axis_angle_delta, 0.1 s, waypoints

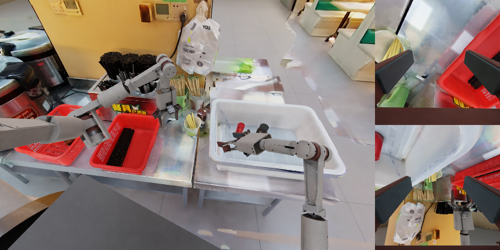R 594 83 231, 38 66 -65, -86 50 0, 77. L 622 374 178, 0 1 -100, -82 57 0, 77. Base. Head 26 47. Camera 107 27 804, 62 30 -73, 44 -90 1

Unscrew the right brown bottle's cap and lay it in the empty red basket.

right position: -3.1 1.8 0.0; rotation: 0.02 -0.09 1.00 2.1; gripper: 7.8
left position: 7.5 -2.6 -1.0; rotation: 0.00 0.01 -1.00 28.0; gripper: 7.8
head: -0.2 0.0
